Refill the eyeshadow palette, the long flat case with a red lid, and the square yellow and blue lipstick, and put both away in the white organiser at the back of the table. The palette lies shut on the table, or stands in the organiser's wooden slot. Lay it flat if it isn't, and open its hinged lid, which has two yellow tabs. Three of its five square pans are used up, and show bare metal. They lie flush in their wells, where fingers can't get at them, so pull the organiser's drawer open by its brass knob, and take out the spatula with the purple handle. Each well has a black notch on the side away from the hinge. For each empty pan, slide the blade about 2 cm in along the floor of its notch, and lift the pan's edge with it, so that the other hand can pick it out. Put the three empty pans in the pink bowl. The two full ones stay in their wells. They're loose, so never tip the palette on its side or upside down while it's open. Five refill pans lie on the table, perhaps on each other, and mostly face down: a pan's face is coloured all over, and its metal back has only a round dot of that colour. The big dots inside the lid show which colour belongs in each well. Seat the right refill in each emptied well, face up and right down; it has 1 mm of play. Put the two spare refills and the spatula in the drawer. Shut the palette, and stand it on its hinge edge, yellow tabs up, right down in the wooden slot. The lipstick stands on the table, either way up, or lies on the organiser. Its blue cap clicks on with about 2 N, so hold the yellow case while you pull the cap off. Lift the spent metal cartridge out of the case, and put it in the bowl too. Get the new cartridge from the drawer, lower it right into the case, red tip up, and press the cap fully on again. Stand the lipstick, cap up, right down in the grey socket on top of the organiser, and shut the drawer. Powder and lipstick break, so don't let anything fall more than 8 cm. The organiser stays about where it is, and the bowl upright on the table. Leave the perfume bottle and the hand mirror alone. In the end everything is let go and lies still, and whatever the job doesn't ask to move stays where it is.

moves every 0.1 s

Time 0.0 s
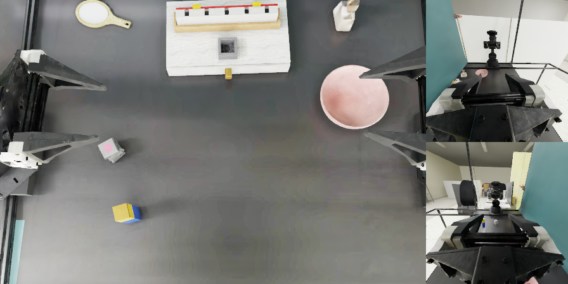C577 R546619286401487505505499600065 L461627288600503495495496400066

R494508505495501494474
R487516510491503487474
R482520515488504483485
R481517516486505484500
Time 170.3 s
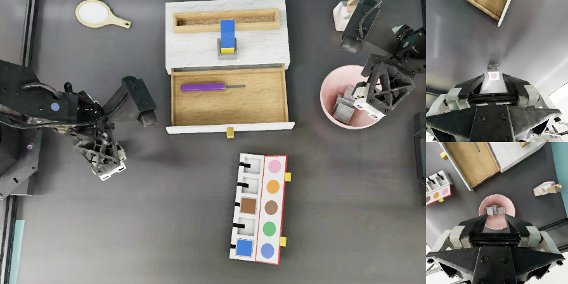C577 R563677315473595514548501588043 L444693291499600500547500411049

L500500501500500499473
L500500500500500499473
L501499500500500499484
L500499500500500500492
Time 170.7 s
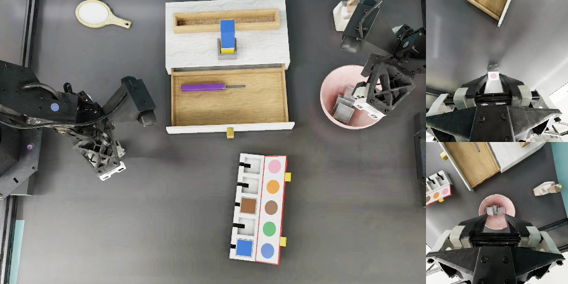C577 R563677315473595514548501588043 L444693291499600500547500411031

L500499500500500500492
L501499500500500500492
R494497496504495506506 L501493500500499492490
R488494493508491511506 L502486500500498484490
R486495488510487513500 L503482500500498479490
R485496485510485513500 L503482500500498478490
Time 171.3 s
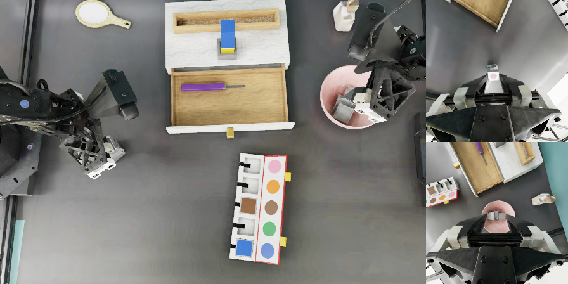C577 R558674314459589520539498592049 L445688291518598500548491413031

R484496485511485513500 L504483500499498478490
R485495485510486513500 L505483500499499478490
R484495484511485512500 L509484500499498479490
R484496484511485512500 L512484501499498479490
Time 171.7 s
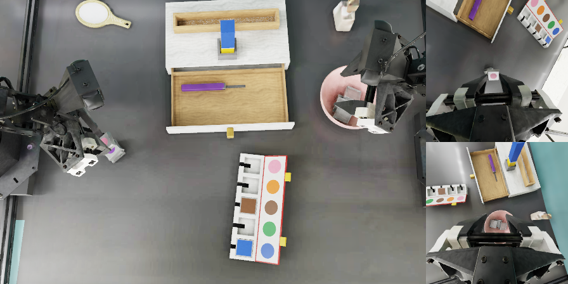C577 R552671310441578523525490596049 L447682290544590499545477414031

R483495483511485513500 L521484501499497479490
R483494483511486513500 L526484501498497479490
R482493483511486512500 L533484500498497479490
R482494483511486512500 L537483500497497478490
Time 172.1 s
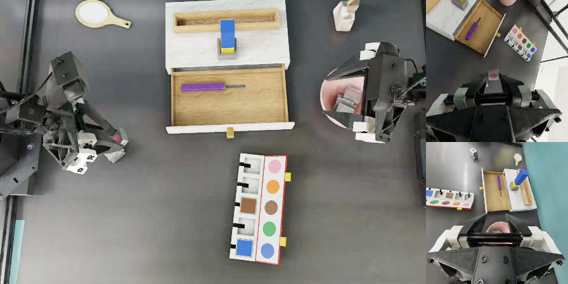C577 R545666306426563523511478597049 L456675290566575499540463416031

R481495482511486512500 L540483500497497479490
R481496482511487511500 L540483500497498480490
R488499486507490507500 L528489501499499487490
R489499486507491507500 L530487500498499486490
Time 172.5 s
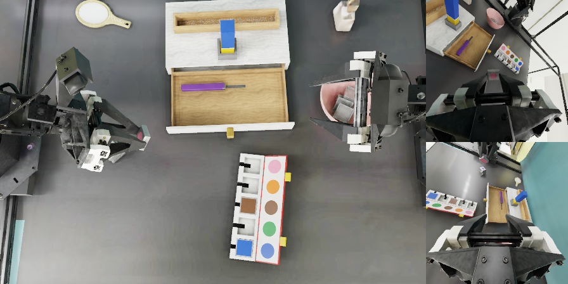C577 R538663302415549520502466594049 L467671290580560498534452419031

R486498485509490509500 L536484500497499484490
R488500486507492507500 L531485500497499486490
R487499485507492507500 L534482501498499485490
R485498484508492508500 L538480502497498483490
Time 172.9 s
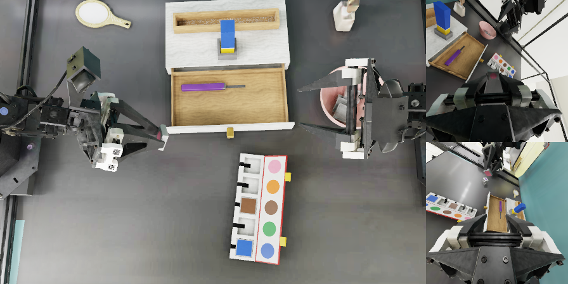C577 R532660298409538516497456590049 L477666289589546497526444422031

R488499486507493507500 L533482502498498485490
R486497485508493508500 L534481502497498484490
R484495484510492510500 L538479501496499482490
R487496486507493509500 L532482501497499485490
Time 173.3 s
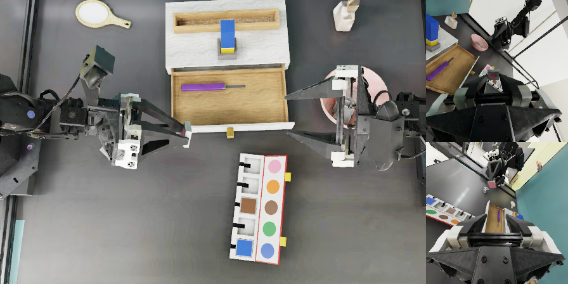C577 R527658294404526511495445584049 L487661288596529496517436425031

R484493485508494510500 L532482501498499484490
R482492485509494511500 L534482501497499483490
R484492485507494510500 L529483500497499485490
R484492487506495510500 L524485501498499487490
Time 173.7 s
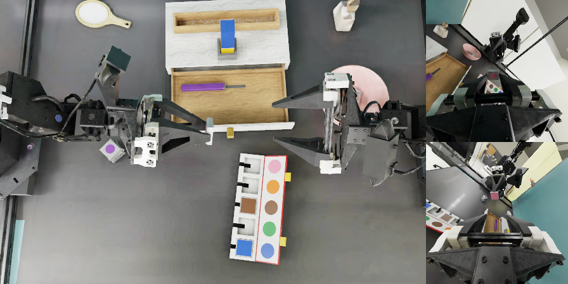C577 R521655291401514507497436577049 L497657289599513497507431428031

R483493488507496509500 L521487500498500489490
R483493487506496509500 L519488500499500490490
R486494488505497507500 L516490500499500491490
R492496492503498505500 L511491499500500493490
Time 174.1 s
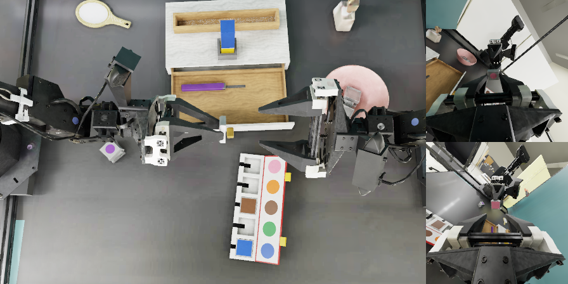C577 R516653288400504505501430572049 L501654288600503497500429429031

R493498494501498503500 L507494499500500496490
R493499496 L504495499
R491499496 L504495500
R492500496500499501500 L503496499
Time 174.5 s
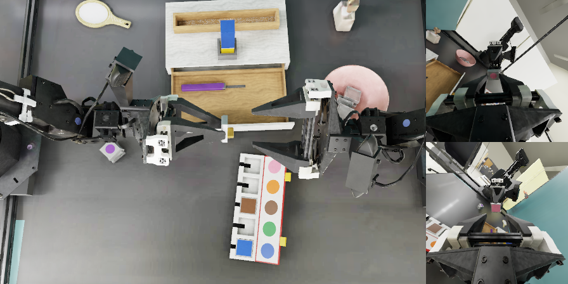C577 R513652288400502504501430571049 L502654289600502497499429430031

R492500496501499502500 L503496499501499498490
R493499495 L503497498
R496499495 L502497499
R498499495 L501498499
